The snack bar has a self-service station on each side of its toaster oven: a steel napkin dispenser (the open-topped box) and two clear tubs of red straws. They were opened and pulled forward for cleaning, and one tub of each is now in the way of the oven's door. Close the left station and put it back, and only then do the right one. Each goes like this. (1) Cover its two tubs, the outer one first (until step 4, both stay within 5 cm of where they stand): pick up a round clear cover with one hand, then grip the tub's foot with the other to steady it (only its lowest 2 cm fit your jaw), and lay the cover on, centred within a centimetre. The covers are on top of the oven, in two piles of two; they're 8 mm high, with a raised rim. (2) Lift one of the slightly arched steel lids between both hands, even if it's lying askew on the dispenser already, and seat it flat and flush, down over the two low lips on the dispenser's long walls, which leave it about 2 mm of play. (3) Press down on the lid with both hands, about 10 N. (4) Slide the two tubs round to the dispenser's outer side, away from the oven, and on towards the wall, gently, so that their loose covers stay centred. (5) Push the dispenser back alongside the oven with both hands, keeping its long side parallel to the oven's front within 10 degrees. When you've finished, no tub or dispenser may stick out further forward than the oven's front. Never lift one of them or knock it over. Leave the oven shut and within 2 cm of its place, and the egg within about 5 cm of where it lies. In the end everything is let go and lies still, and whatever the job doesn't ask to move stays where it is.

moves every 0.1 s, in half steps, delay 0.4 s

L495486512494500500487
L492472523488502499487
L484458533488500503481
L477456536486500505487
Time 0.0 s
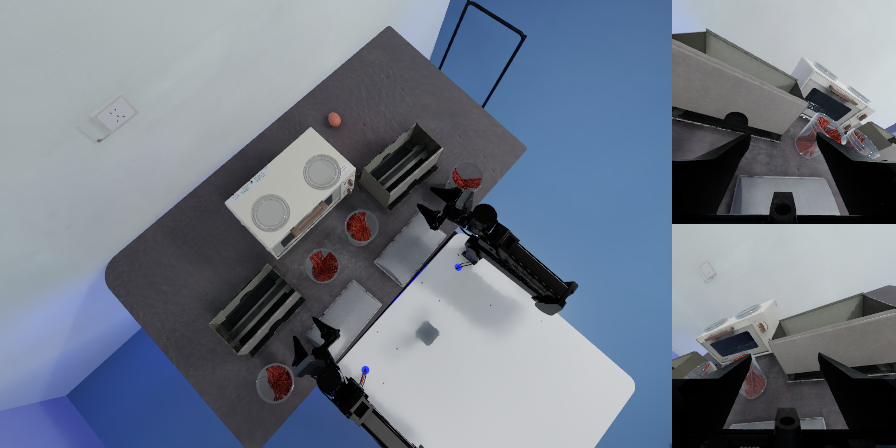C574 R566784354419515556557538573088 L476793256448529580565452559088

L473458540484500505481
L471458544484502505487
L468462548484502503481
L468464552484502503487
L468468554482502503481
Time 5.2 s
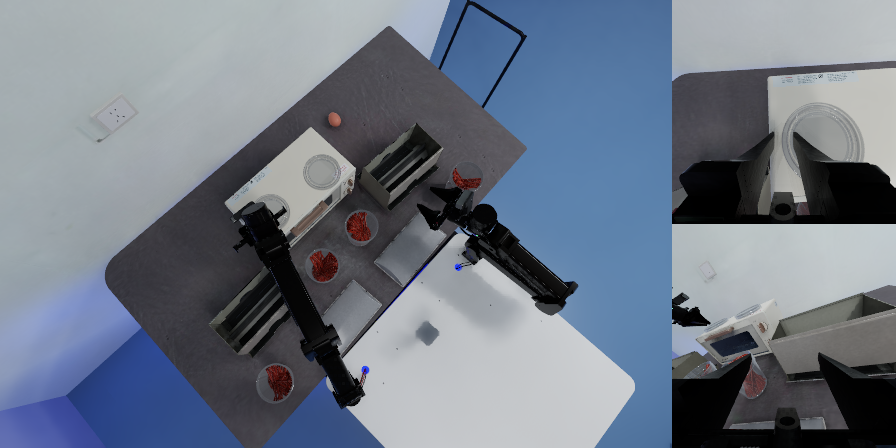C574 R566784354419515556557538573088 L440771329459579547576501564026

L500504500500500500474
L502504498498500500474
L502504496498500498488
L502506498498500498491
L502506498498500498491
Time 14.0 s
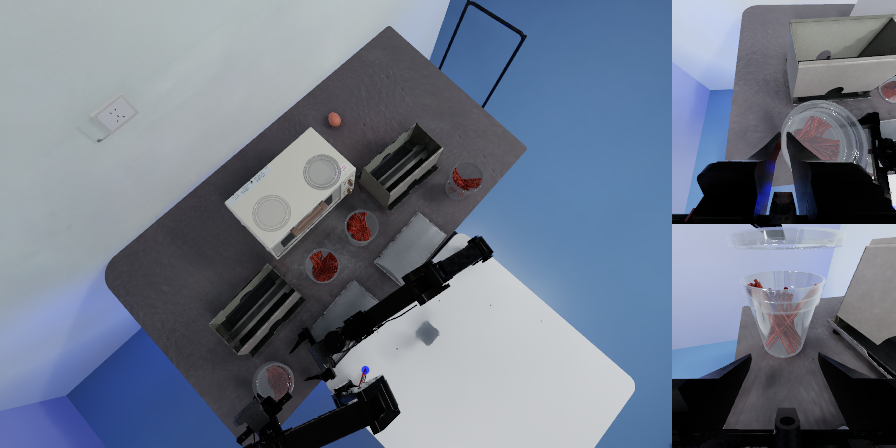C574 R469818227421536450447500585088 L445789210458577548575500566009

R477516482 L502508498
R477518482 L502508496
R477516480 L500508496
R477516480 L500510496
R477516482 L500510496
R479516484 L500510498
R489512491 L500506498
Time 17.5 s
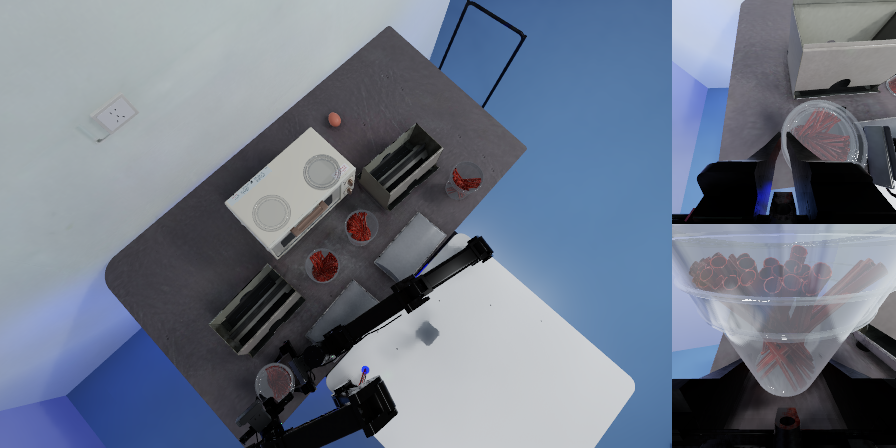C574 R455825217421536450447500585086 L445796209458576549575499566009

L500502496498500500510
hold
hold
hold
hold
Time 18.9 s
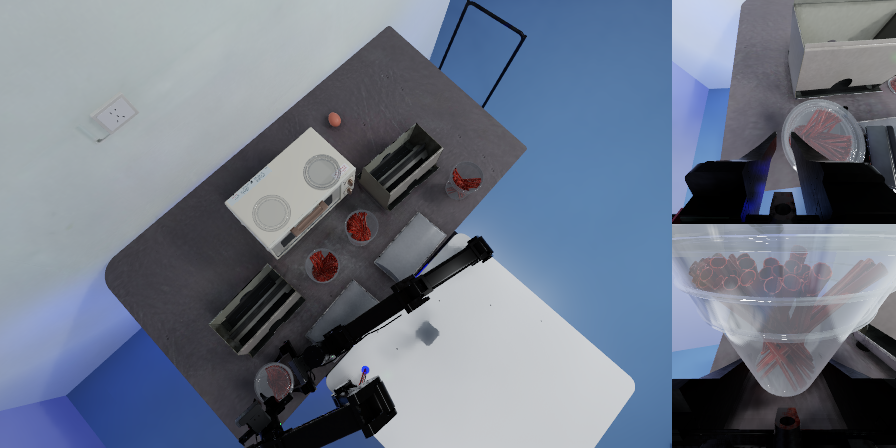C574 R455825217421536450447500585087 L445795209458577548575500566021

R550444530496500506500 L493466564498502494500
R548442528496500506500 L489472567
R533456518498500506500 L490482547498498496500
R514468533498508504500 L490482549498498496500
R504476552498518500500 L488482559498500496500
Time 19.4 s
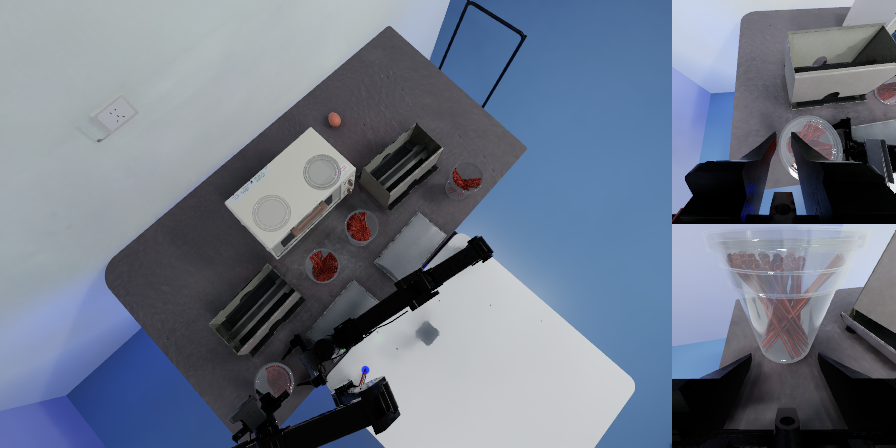C574 R465823224422539451447500585087 L444783216460578548578501563021

R498476554498520500500 L488482555
R500474550498526500500 L488484555498500500500
R509476547498530500500 L487484565
R513478539498528500500 L487482563498500500500
R517478535498528500500 L487484561
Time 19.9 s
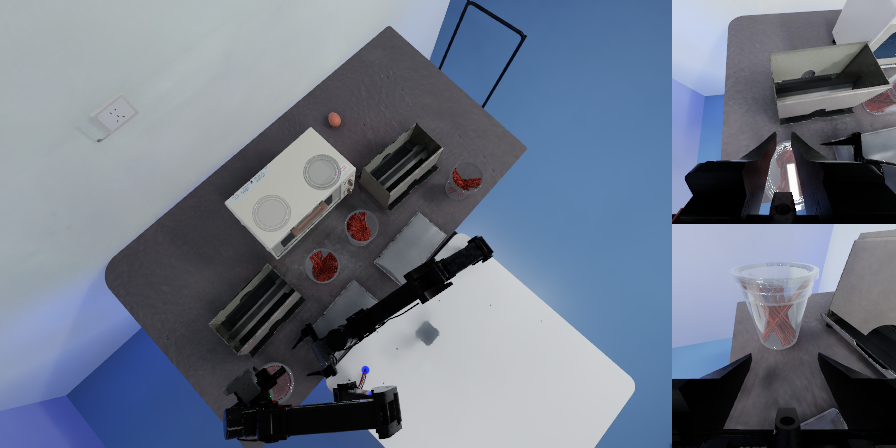C574 R471818232419539455451500587087 L442779229463580548579500561021

R521480536498530500500 L489484567500498498500
R522482534498530500500 L487484565500500498500
R523484536498530498500 L487484565
R525486540498532498500 L491484570
R525488538500532500500 L491486570500498502500
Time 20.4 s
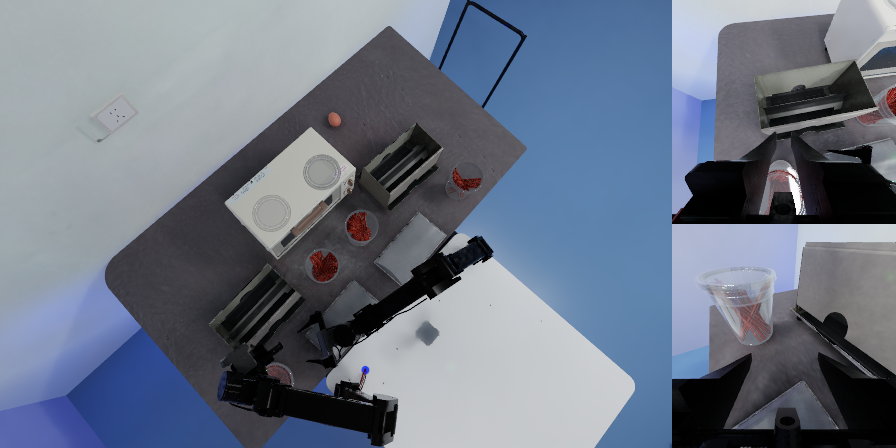C574 R474815244412541477474499597087 L440776245466581547581500559021

R529490538500530500500 L489486569
R531492542498532500500 L491486572500498500500
R527488542498530500500 L491484570
R529490544498532500500 L493486570
R533492547500532500500 L495488572
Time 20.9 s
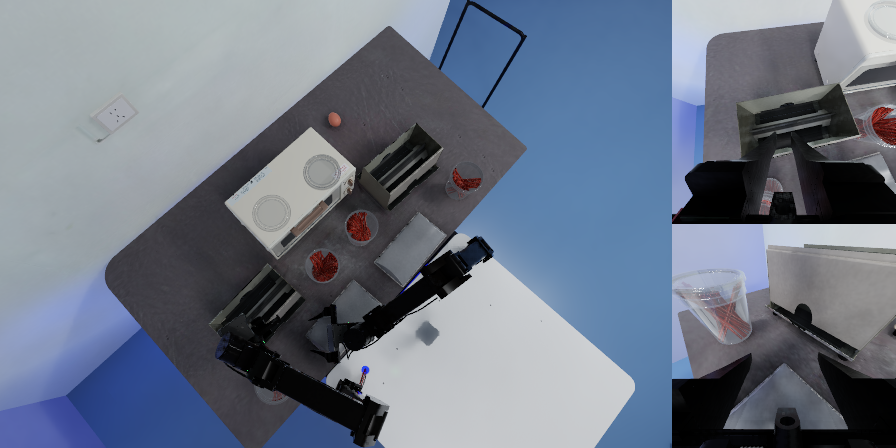C574 R481814252409542498496497600087 L438773262467582547582501557021

R533494545500532500500 L495488568
R533494547498532502500 L495488570500498502500
R534494551498532502500 L495490572
R532494551500530502500 L497492568
R532496551500532502500 L497494566502496500500
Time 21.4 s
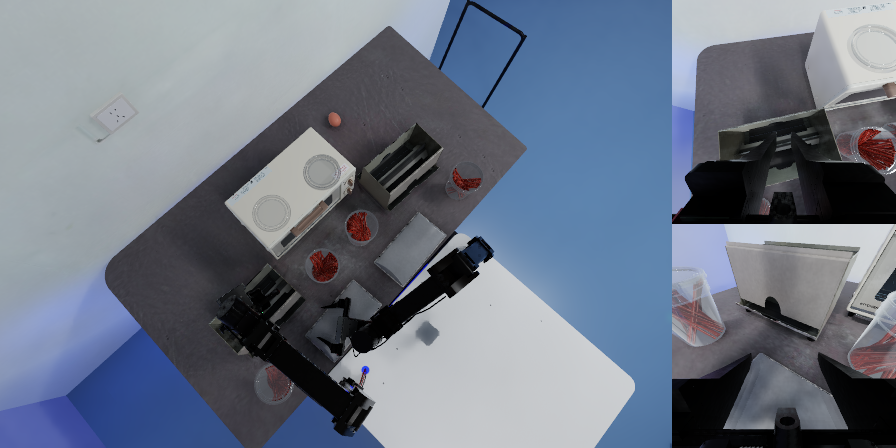C574 R487814261412543518518497598087 L438770278467582547583501557021

R534496553500534504500 L499494570
R533496549500530504500 L499494568
R531498548500530504500 L499496568502498502500
R530498550500532506500 L499496570
R526498550500532506500 L501498566
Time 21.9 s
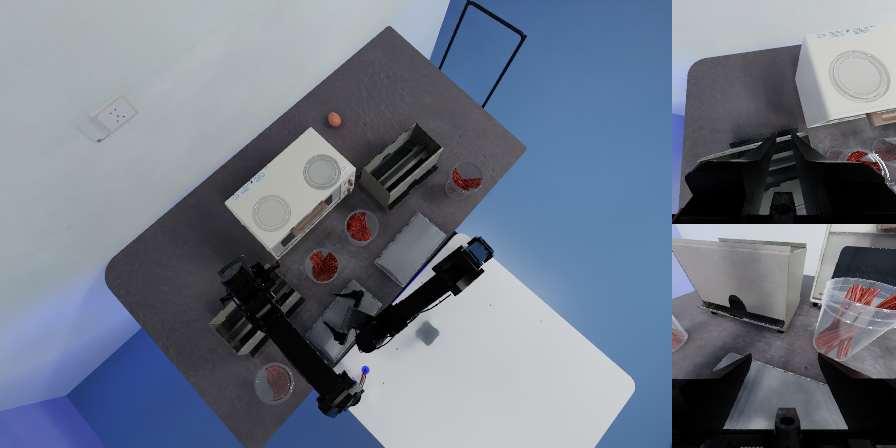C574 R496814274419543540543496590087 L438768297467582548583501556021

R521498546500530506500 L503502566502496502500
R515502541500526506500 L501504564504496502500
R513502537502522504500 L499504562
R508498523502514504500 L497502538
R501494514502506504500 L498506530
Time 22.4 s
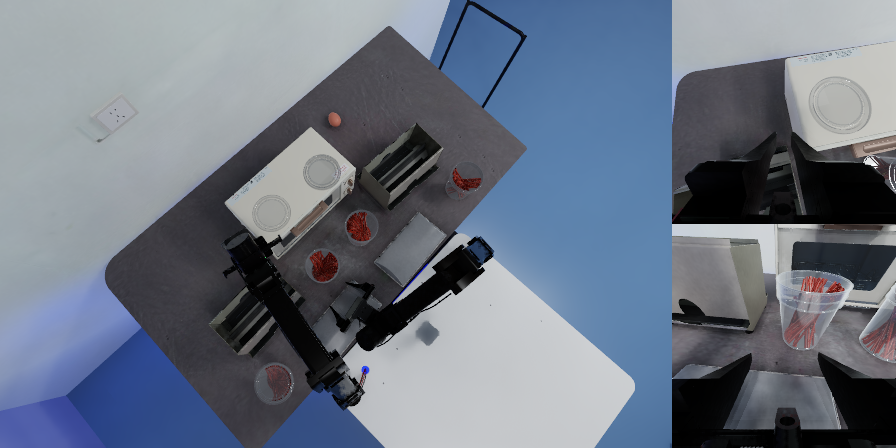C574 R502816284429541557562497579087 L438766313466580549583501556021

R495494510 L500506530502496502500
R493494512 L500510532
R495494510 L500506530
R497496508 L496504524
R498496506 L499506518
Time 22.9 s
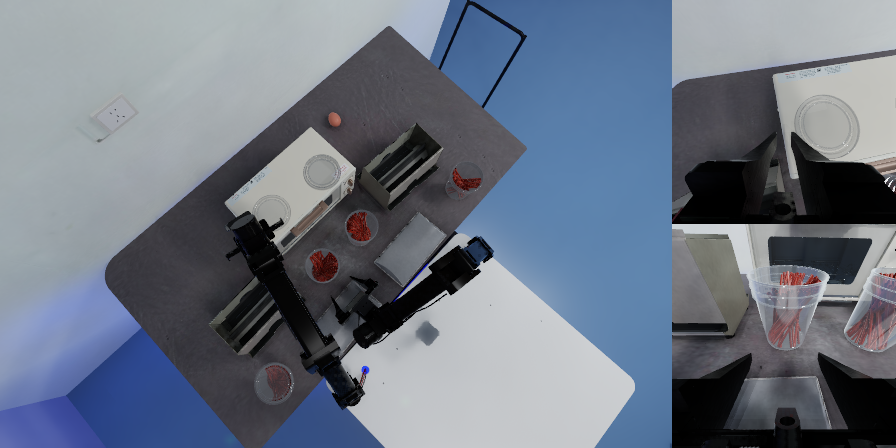C574 R503818288434541563569498573087 L439766322465579550583501556021

R496496506 L499508518502498502500
R496496506 L499508518
R498496506 L497504520
R500496502 L495502516
R500496502 L497506508
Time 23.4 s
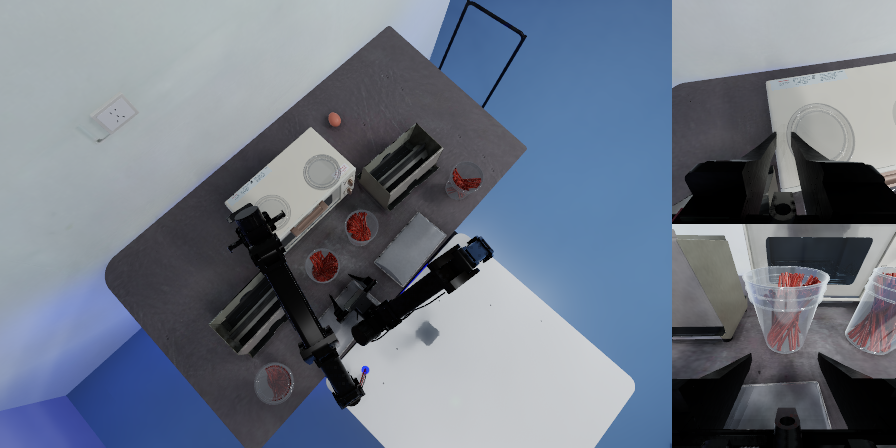C574 R502818290434540564569499572087 L440767328465579551583501556021

R500496502 L498508504
R500496500 L498506504
R500496500 L498506504
R500496500 L496506504
R500496500 L496504504
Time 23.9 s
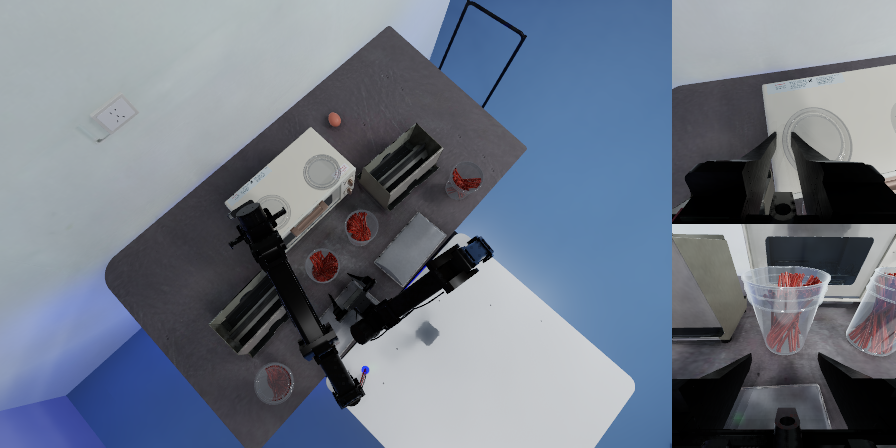C574 R501818290434540564569499572087 L440767330464578552583501556021

L498502504
hold
hold
hold
hold
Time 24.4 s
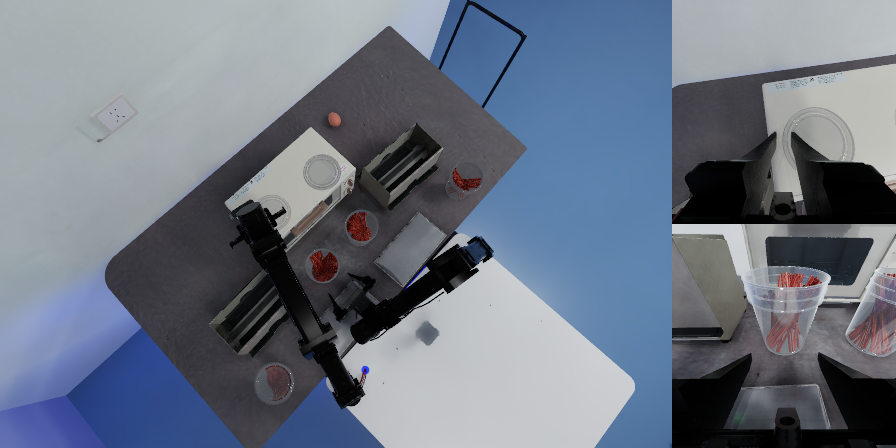C574 R502818291434540564569498572087 L439768331464578551582501557021

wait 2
L502512500
L502520500
L502516500
L500506502
L500502500
L500506500
L500506500
L500506500
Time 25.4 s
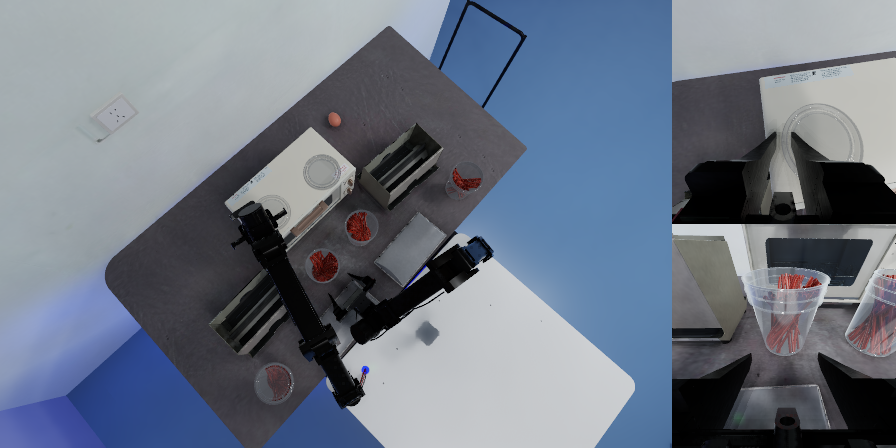C574 R502818291434539564569498572087 L440773331464579550582501557021

L502504498
L502504498500500500478
L502504496498500500478
L500504494498500498490
L500504494498500498491
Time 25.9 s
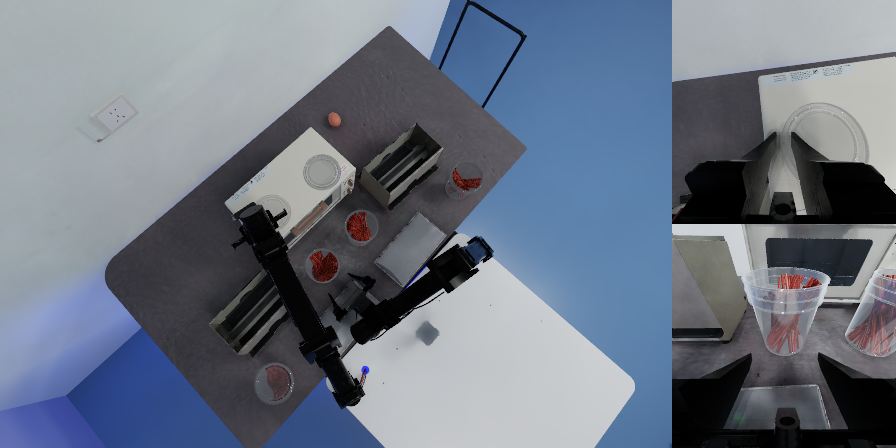C574 R502818291434539564569498572087 L439775331463577552582501557021

L502504494498500498491
L504504496498500498491
L502504496
L502504496
L502504498
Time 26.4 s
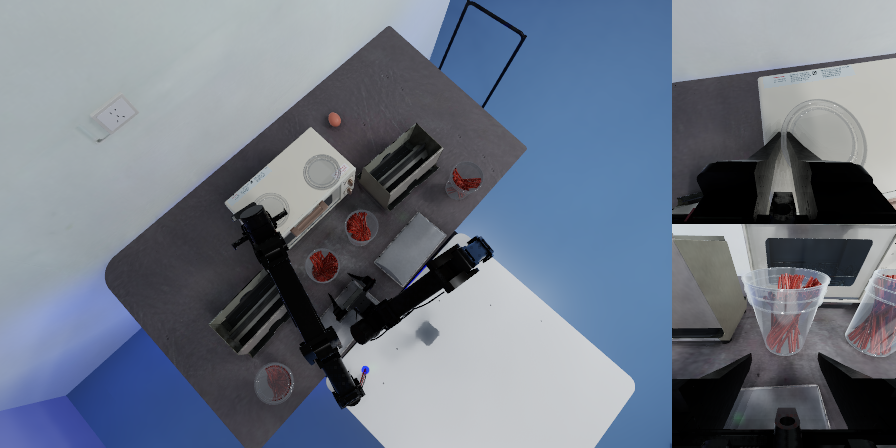C574 R502818291434539564569498572087 L439775331463577552582501557010

hold
hold
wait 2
L500474500
L500446500
L513440487
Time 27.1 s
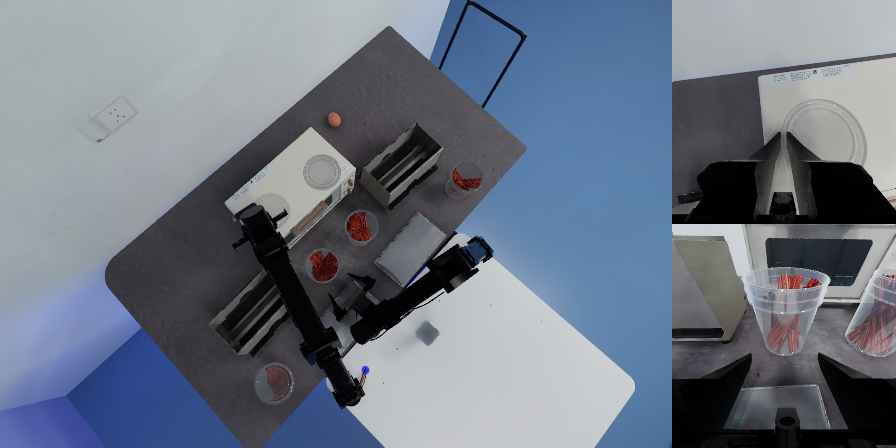C574 R502818291434539564569498572087 L440775331463577551582501557009

L528452474504502504491
L539466463506502504491
L547464461510502507491
L547468461512502507491
L547474459512500507491
L528478476510500507491
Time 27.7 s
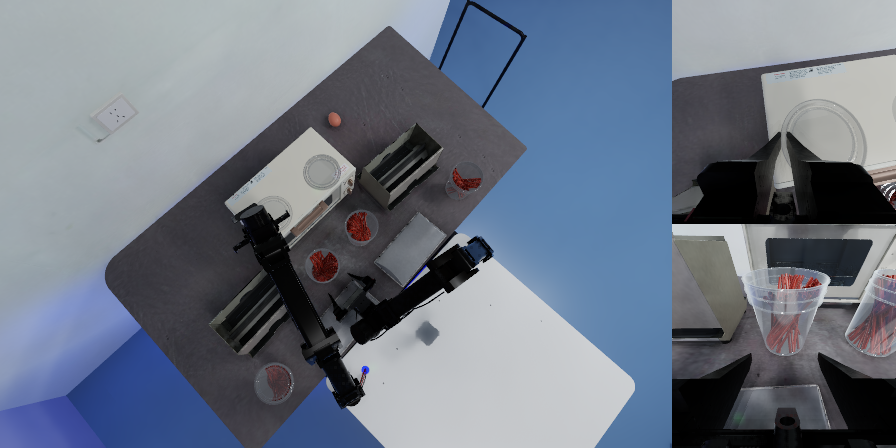C574 R502818291434539564569498572087 L445768325466580548583501556009

L528480478510500507491
L536490469510500505491
L532486474510500505491
L532486476512500507491
L536498469510500507491
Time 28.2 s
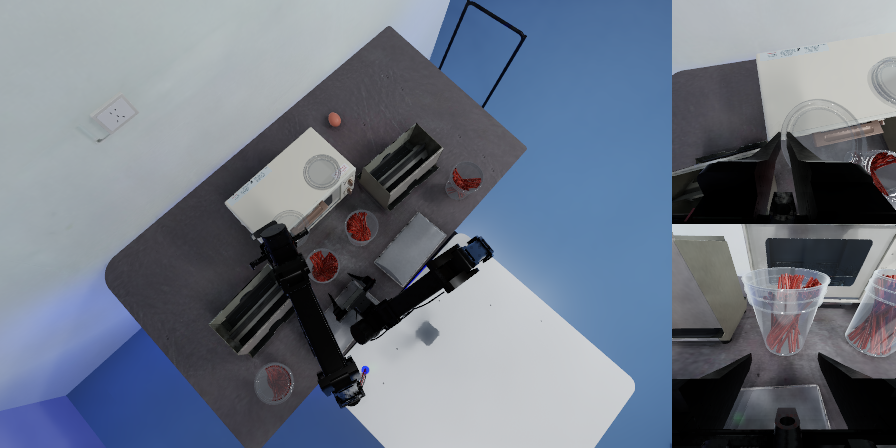C574 R502818291434539564569498572087 L456767314466579550584502555009

L530494476510500505491
L528500480510500505491
L530514474510500505491
L525508482510500505491
L515514491510498505491
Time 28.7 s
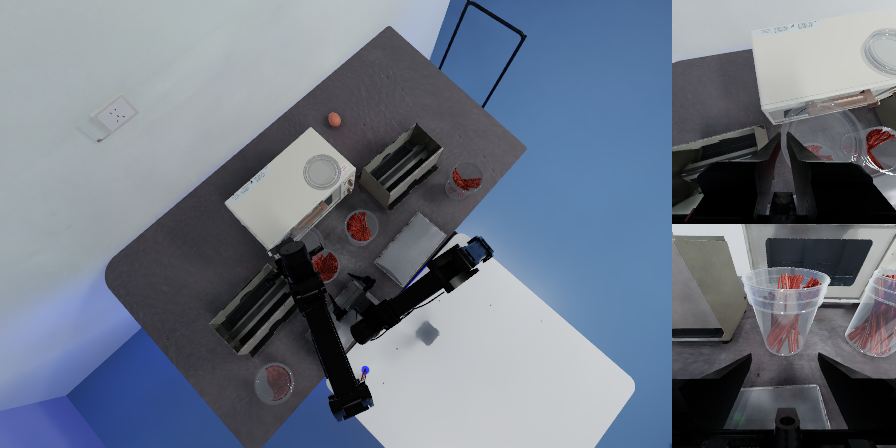C574 R502818291434539564569498572087 L466770305466579550584502554009

L513524493510496505491
L515528493508498503491
L508516501510498505491
L502508504512498505491
L500504506510496505491
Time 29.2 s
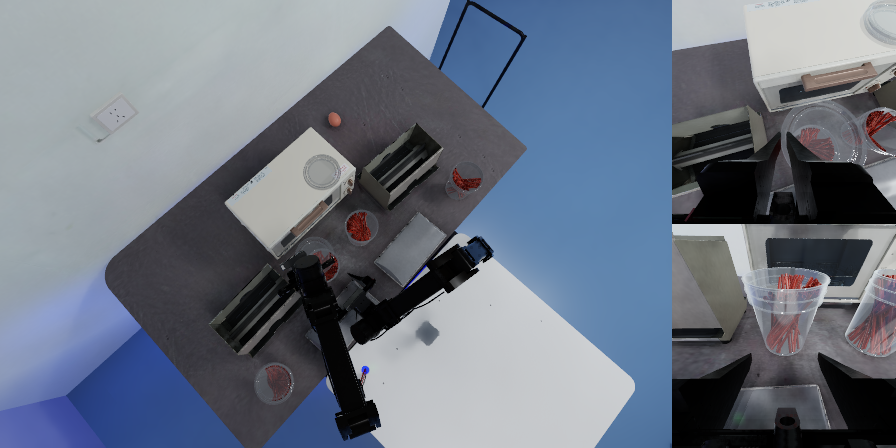C574 R502818291434539564569498572087 L474780298467580550585502553010

L499500508510498505491
L499498508510498505491
L497494508510498503491
L497492510510498503491
L499492508510498503491
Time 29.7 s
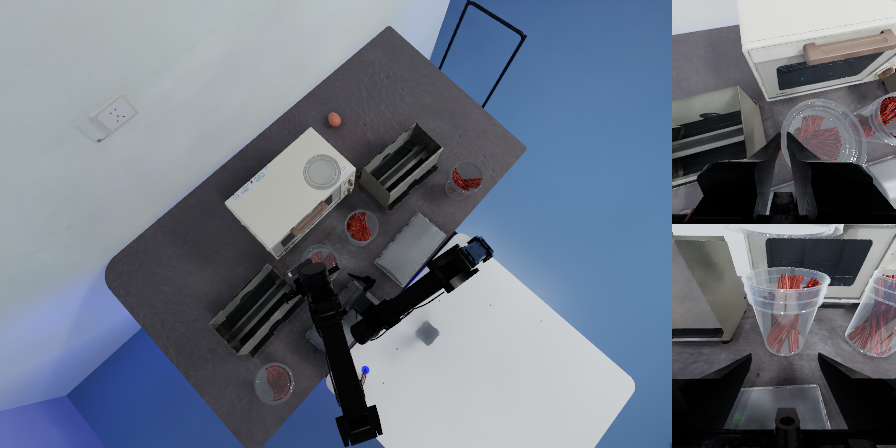C574 R502818291434539564569498572087 L476787295466580549584502554010

L499494508510498505491
L497488510510498505491
L495482512510498505491
L495480512510500505491
L495480512510500505491
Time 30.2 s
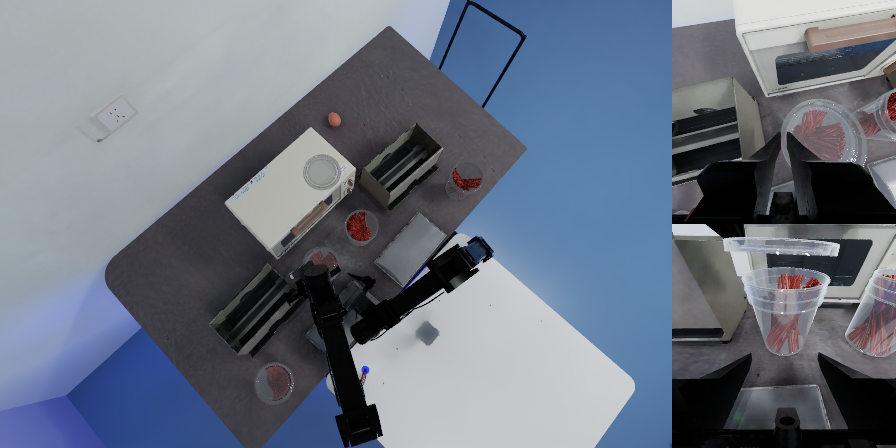C574 R502818291434539564569498572087 L477791294466580549584502554010

L495480512510500503491
L493480512510498503491
L495486510506498502491
L498490506
L498494502
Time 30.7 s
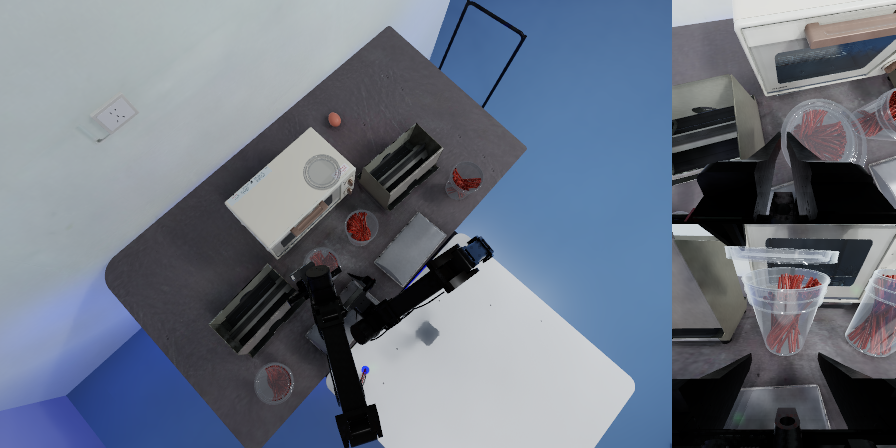C574 R502818291434539564569498572087 L477791295466580550584502555010

hold
hold
R489508511 L500502500
R476516522 L502504500
R470524528 L502506498
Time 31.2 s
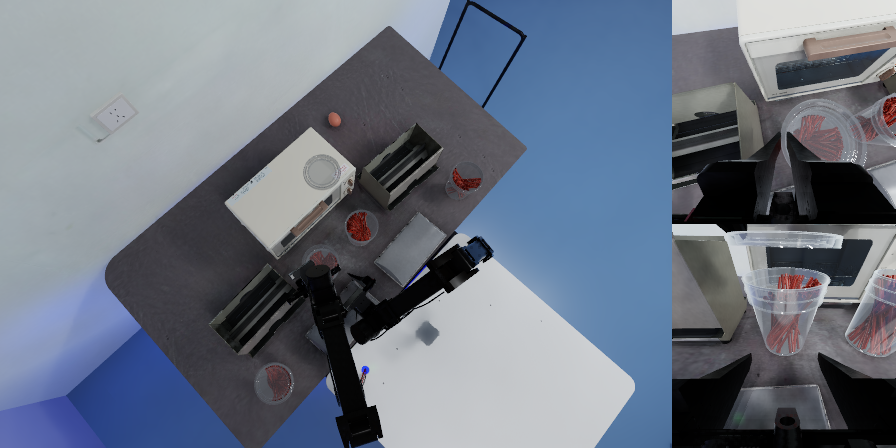C574 R502818291434539564569498572087 L476789296465578552583502555010

R470528530 L504508498
R481520517 L502506498
R485516509 L502506498
R483516511 L502506498
R481518517 L502506498
R483516515 L502506498
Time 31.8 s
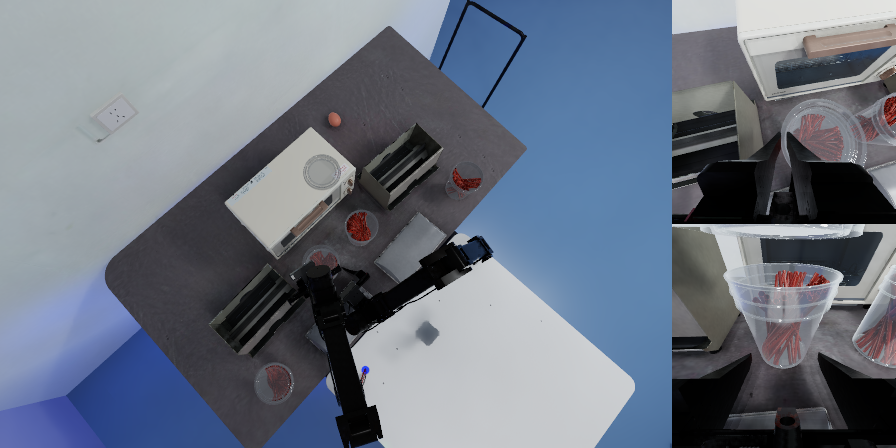C574 R496821297435539565570498571087 L477790296464578552583502555010

R485512511 L502504498
R490508501
R490508503
R488510505
R487510507
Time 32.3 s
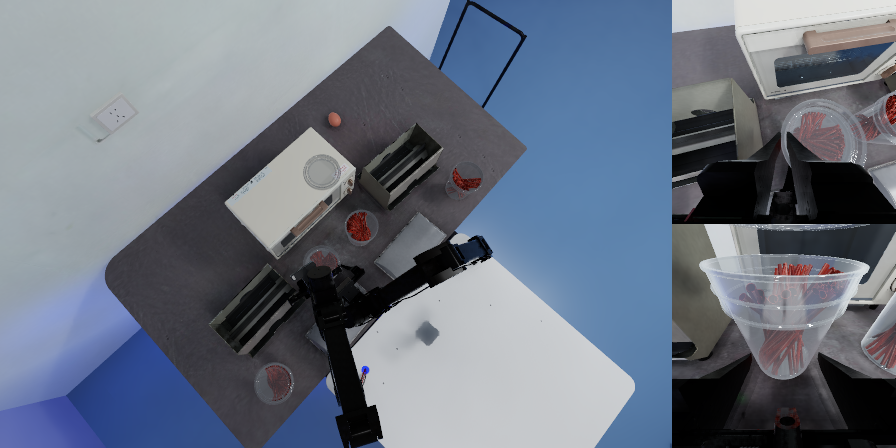C574 R493823300435539565570498572087 L477791295464578552583502555010

R487510507
R490508503498498500491
R494506500498498500491
R498506496498498500492
R498506498498498500492
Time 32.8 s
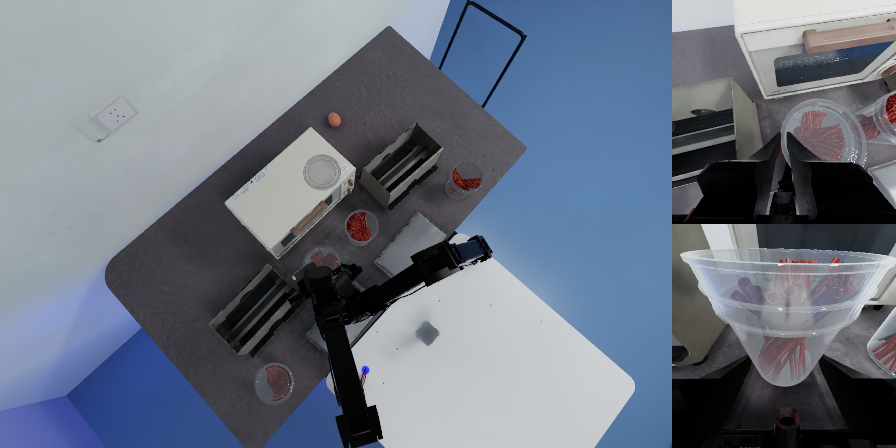C574 R491824302435539565570498572087 L477791295464578552583502555010

R498506498498498500492
R498506498
R500506498
R500506498
R500506498
R500506498
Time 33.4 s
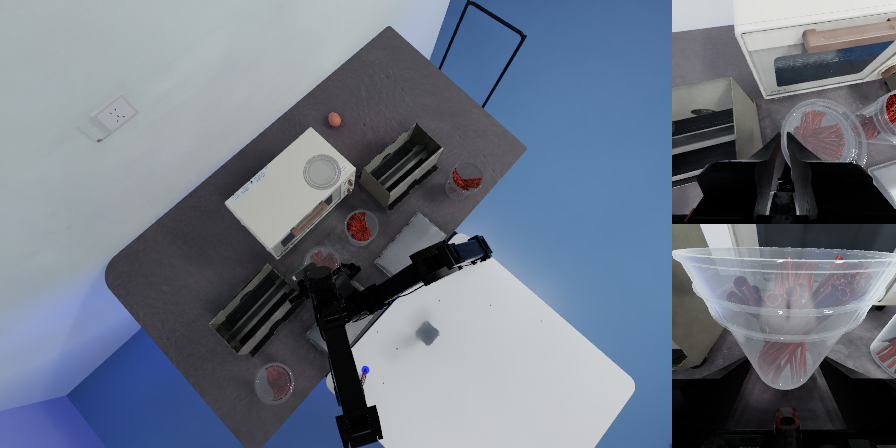C574 R490824302434539565570498572086 L477791295464578552583502555010

R500504498
R500504498
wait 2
L498508502
L498514502
L498516502
L498516504
L496516504
L496516504
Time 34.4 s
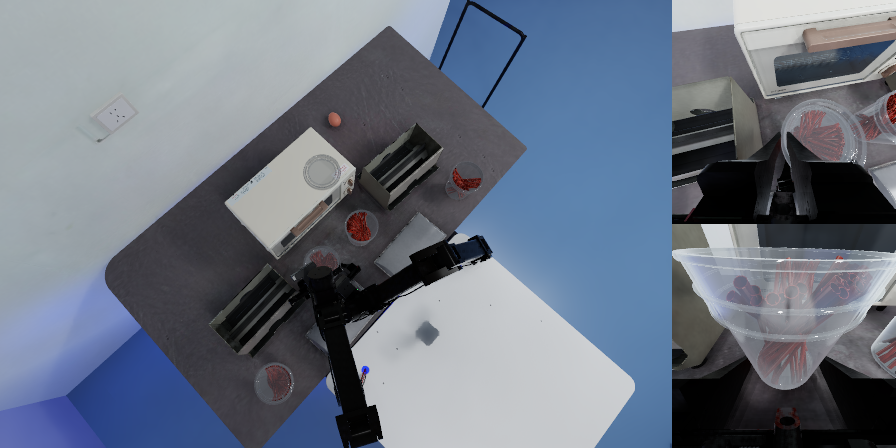C574 R490824302434538565569498572086 L477792295464578552583502555010

L498510502
L498504502
hold
L500500502500502500514
L500502502500502500513
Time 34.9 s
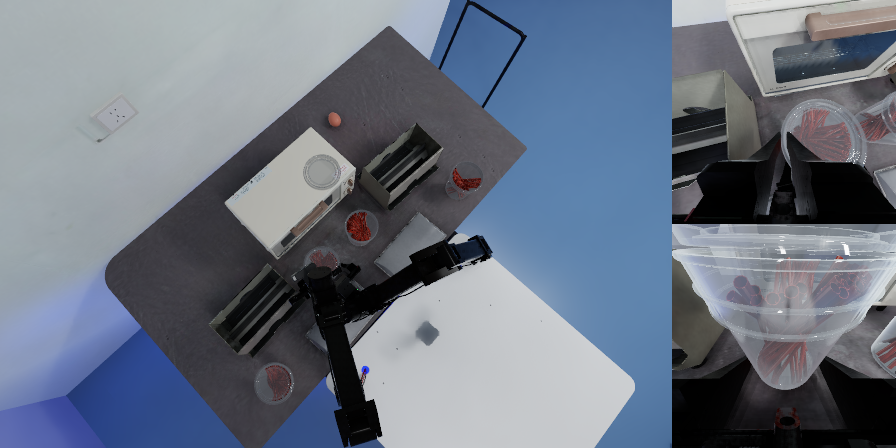C574 R490824302434538565569498572086 L477796296464578552583502555010

L500502502500502500510
hold
hold
hold
hold
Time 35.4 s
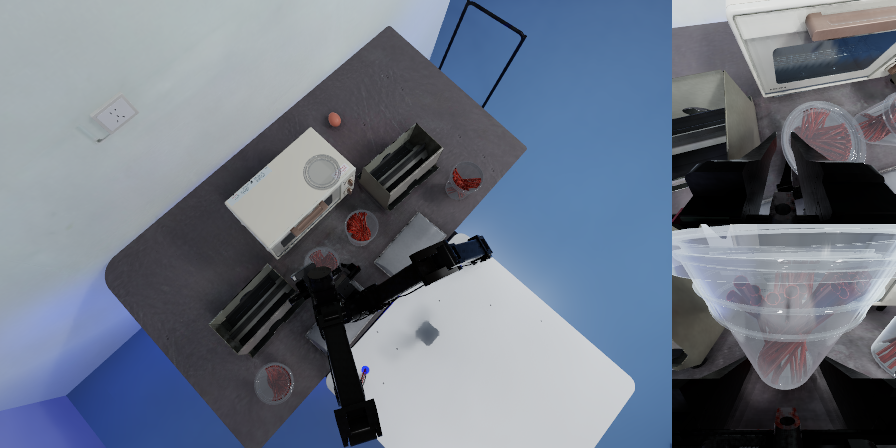C574 R490824302434538565569498572086 L477796296464578552583502555021

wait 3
R500502500498500500514 L500486500
L500476498
R511496489 L500456498
R521474488506504504500 L502444496
R536462471506504504500 L505458482496510502500
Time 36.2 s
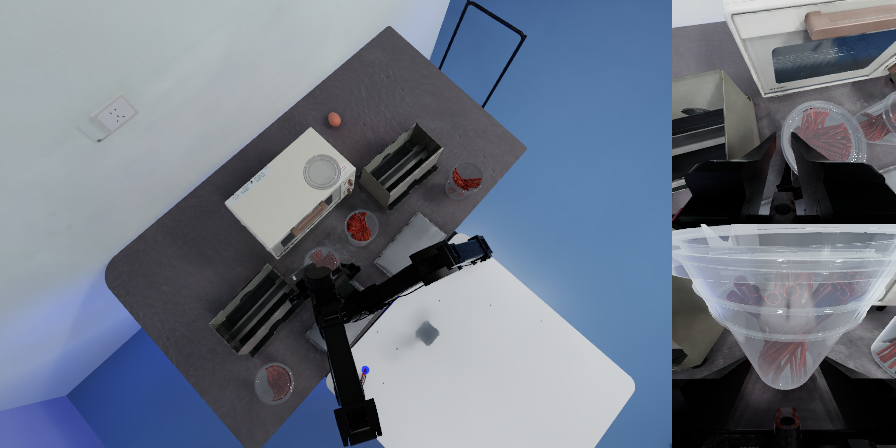C574 R490824302434538565570498572087 L477796296465578552584502555021

R545452463506506506500 L510480469492522505500
R549442462506508506500 L515502457485532509496
R551440466506508506500 L516512453485538511500
R531450482505508508500 L510510467489528507500
R528458496505500508500 L511514463489530507495
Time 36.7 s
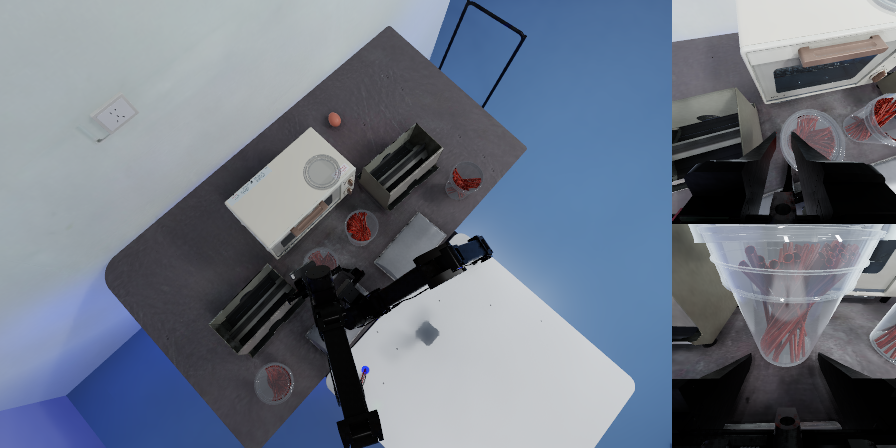C574 R496824294434543561567498574087 L477786294466577554587503550021

R532464504503494508500 L512522453489536509495
R529464510500486506483 L508530440487542513493
R525468508496480504483 L502532440487544513495
R519472513496478502472 L500536440489544513500
R517476515496478500481 L502536442491544513500
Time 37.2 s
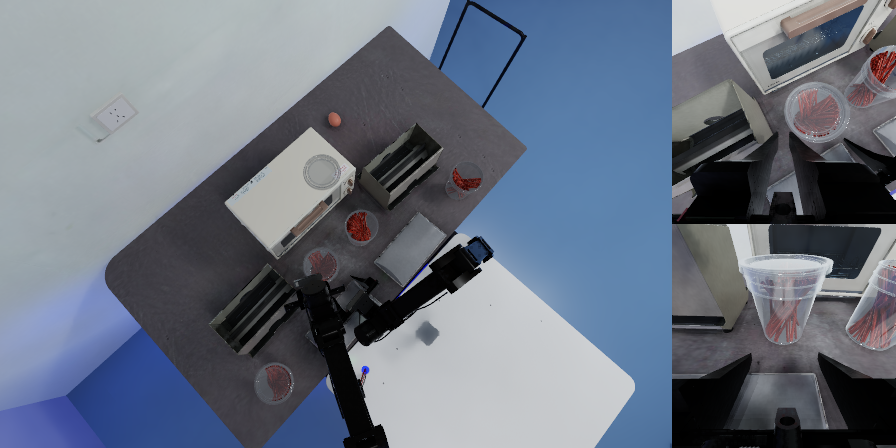C574 R506819289433544560566497575087 L479789284474580554596513526014

R515478517498476498472 L502536442491546515491
R515480517498474500481 L502536444491548515491
R515482515498474500472 L502536446491548515500
R513480513500472500481 L504538446493548514500
R513480511500472500472 L506534448495548514500
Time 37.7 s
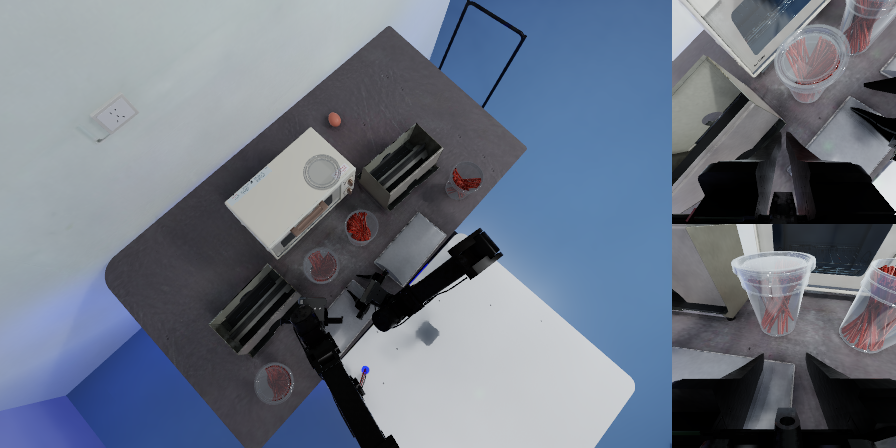C574 R514817292426552543550499587046 L478798269482583553597524494000

R513482509500472502480 L510532451495548514500
R516486503502472502493 L512530453495548516500
R514484499502472504500 L512530451495548516500
R514486497502470504500 L516528453495548514500
R513486493502470504500 L519526453495548514500
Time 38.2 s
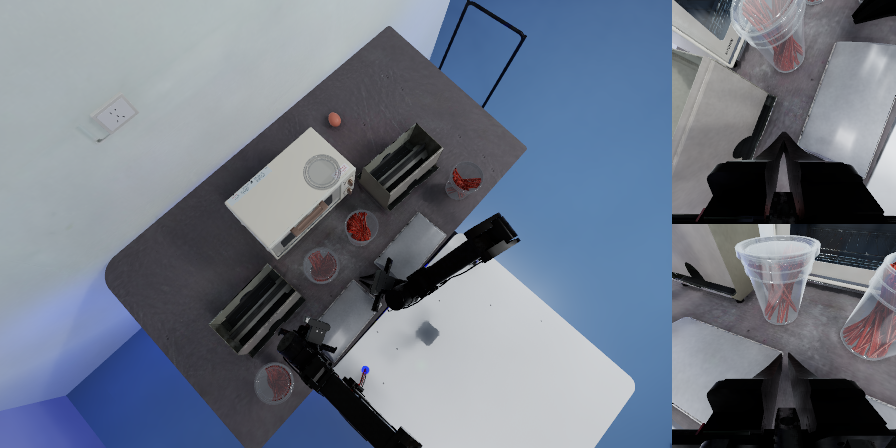C574 R520818294422558522527501596000 L477806256490584553586534462000

R509490489504472504500 L525524456497544512500
R505490488504476506500 L527520462497538510500
R501486492503482508500 L526514472498530506500
R494482496503486508500 L524514480500522502500
R492482497503490508500 L521516486500516500500
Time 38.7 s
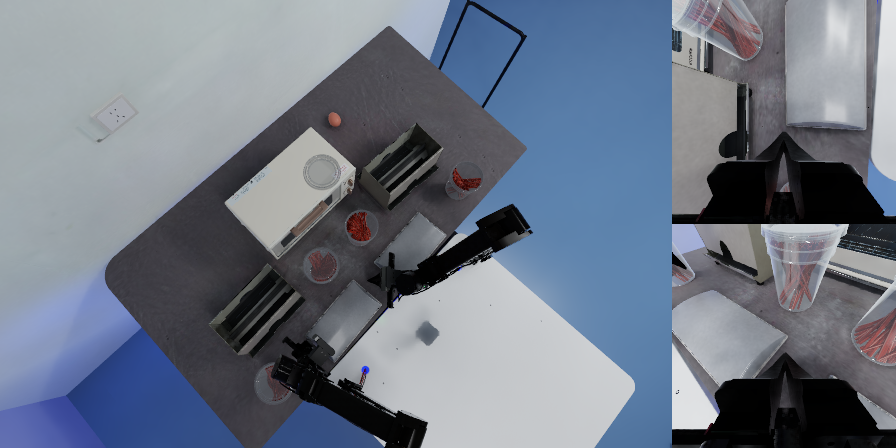C574 R526821292422563500502502600000 L478813244496586550563541435000

R492484499503494508500 L519514489500512498500
R492482499501496510500 L517510491500508496500
R490482501501496510500 L515510491500506496500
R490482501503496510500 L517510491502506496500
R488480501503496510500 L517510491502506496500
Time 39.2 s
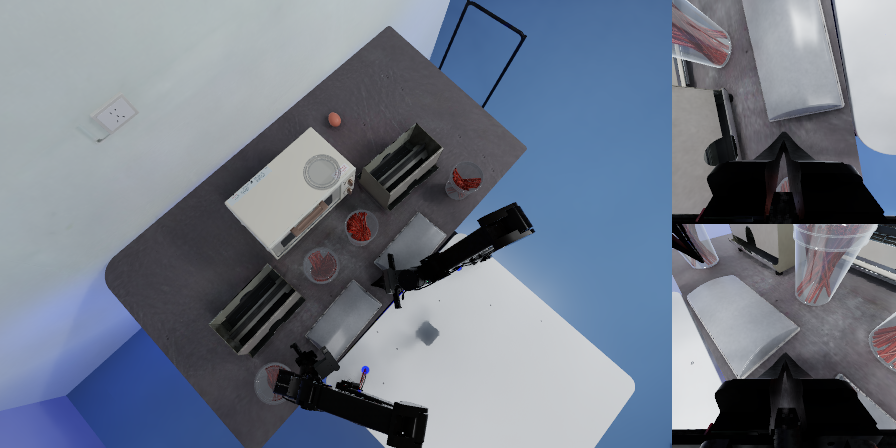C574 R529822290424564490488502599000 L481817238499587549549543424000

R488480503503498510500 L516506495502506496500
R488480505503500510500 L514502499500504496500
R488480505503502510500 L512500501
R485478507501504510500 L512500501
R485478507501504510500 L512500501
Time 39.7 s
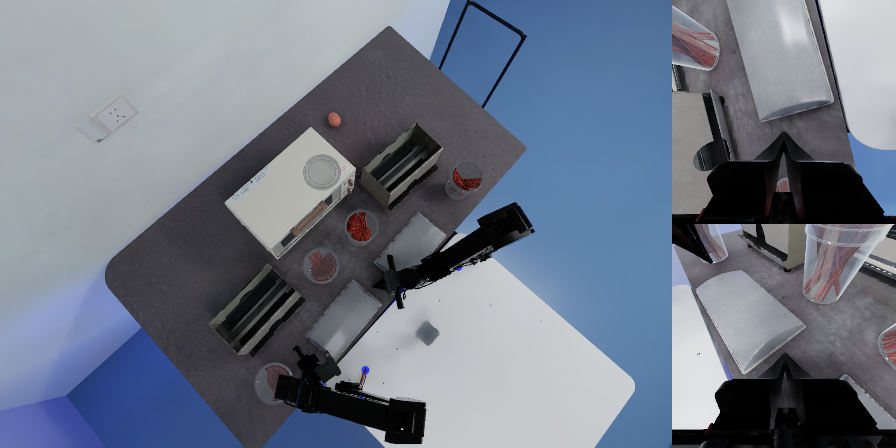C574 R530823288425565485482502598000 L482820236500588548546543422000

R485478507503504510500 L512500501
R485478507503504510500 L510500501
R487484507501504508500 L506498500
R492488503502504506500
R494492502
